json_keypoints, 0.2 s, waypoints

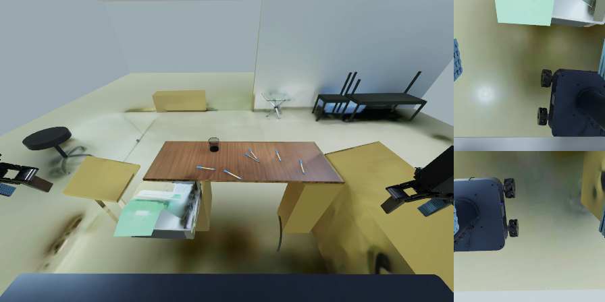R 324 -462 436, 3 3 -100, -6 -100 -3, 84. L 350 507 494, 28 -4 -96, 9 -99 6, 84. Base. Camera 106 -1 820, 78 1 -63, 0 -100 -1
{"right": {"points": [320.7, -466.4, 556.2, 326.9, -410.4, 438.1, 320.7, -514.6, 434.5]}, "left": {"points": [316.7, 511.1, 609.0, 354.3, 454.8, 497.1, 345.4, 558.6, 490.5]}, "base": [0.0, 0.0, 0.000]}

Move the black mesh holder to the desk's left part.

{"base": [19.3, -4.1, 0.003]}
